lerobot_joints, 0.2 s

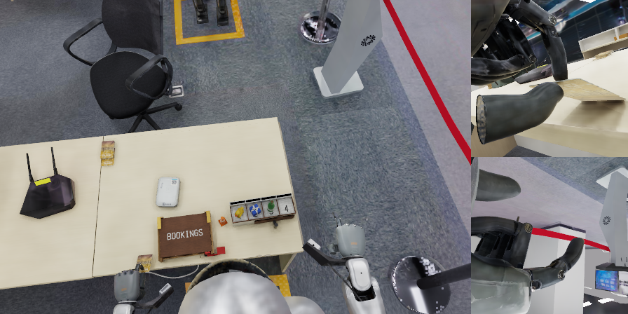R joints 23 -19 -3 -117 74 -2 8, 319 -343 178, 39 -4 -92, 90 22 37, 60, tips -69 125 34, -20 212 74, -19 120 31, -40 123 35, -59 115 34. L joints 24 9 1 -79 -70 38 -9, 255 335 43, 58 4 -81, -81 -6 -58, 6, tips 45 -121 78, 39 -138 114, 16 -111 61, -1 -116 67, -23 -112 66. Camera 35 -6 1305, 46 -1 -89, -6 -100 -2
{"right_j1.pos": 23.1, "right_j2.pos": -19.5, "right_j3.pos": -3.0, "right_j4.pos": -116.6, "right_j5.pos": 73.6, "right_j6.pos": -2.4, "right_j7.pos": 8.0, "right_grip.pos": 100, "right_thumb_x.pos": -68.8, "right_thumb_y.pos": 125.2, "right_thumb_z.pos": 34.4, "right_index_x.pos": -20.2, "right_index_y.pos": 211.9, "right_index_z.pos": 73.5, "right_middle_x.pos": -19.2, "right_middle_y.pos": 120.3, "right_middle_z.pos": 30.5, "right_ring_x.pos": -39.7, "right_ring_y.pos": 123.0, "right_ring_z.pos": 35.3, "right_little_x.pos": -58.9, "right_little_y.pos": 115.1, "right_little_z.pos": 34.3, "left_j1.pos": 23.8, "left_j2.pos": 9.4, "left_j3.pos": 1.1, "left_j4.pos": -79.4, "left_j5.pos": -70.3, "left_j6.pos": 38.1, "left_j7.pos": -9.1, "left_grip.pos": 6, "left_thumb_x.pos": 45.0, "left_thumb_y.pos": -121.1, "left_thumb_z.pos": 77.7, "left_index_x.pos": 39.5, "left_index_y.pos": -138.4, "left_index_z.pos": 114.5, "left_middle_x.pos": 16.1, "left_middle_y.pos": -110.8, "left_middle_z.pos": 60.6, "left_ring_x.pos": -1.3, "left_ring_y.pos": -115.6, "left_ring_z.pos": 67.1, "left_little_x.pos": -22.6, "left_little_y.pos": -112.3, "left_little_z.pos": 65.9}

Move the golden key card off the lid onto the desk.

{"right_j1.pos": 23.1, "right_j2.pos": -19.5, "right_j3.pos": -3.0, "right_j4.pos": -116.6, "right_j5.pos": 73.6, "right_j6.pos": -2.4, "right_j7.pos": 8.0, "right_grip.pos": 100, "right_thumb_x.pos": -68.8, "right_thumb_y.pos": 125.2, "right_thumb_z.pos": 34.4, "right_index_x.pos": -20.2, "right_index_y.pos": 211.9, "right_index_z.pos": 73.5, "right_middle_x.pos": -19.2, "right_middle_y.pos": 120.3, "right_middle_z.pos": 30.5, "right_ring_x.pos": -39.7, "right_ring_y.pos": 123.0, "right_ring_z.pos": 35.3, "right_little_x.pos": -58.9, "right_little_y.pos": 115.1, "right_little_z.pos": 34.3, "left_j1.pos": 23.5, "left_j2.pos": 6.9, "left_j3.pos": 3.8, "left_j4.pos": -76.9, "left_j5.pos": -71.3, "left_j6.pos": 37.1, "left_j7.pos": -12.3, "left_grip.pos": 19, "left_thumb_x.pos": 44.8, "left_thumb_y.pos": -120.9, "left_thumb_z.pos": 79.8, "left_index_x.pos": 39.7, "left_index_y.pos": -141.3, "left_index_z.pos": 115.8, "left_middle_x.pos": 16.1, "left_middle_y.pos": -110.8, "left_middle_z.pos": 60.6, "left_ring_x.pos": -1.3, "left_ring_y.pos": -115.6, "left_ring_z.pos": 67.1, "left_little_x.pos": -22.6, "left_little_y.pos": -112.3, "left_little_z.pos": 65.9}
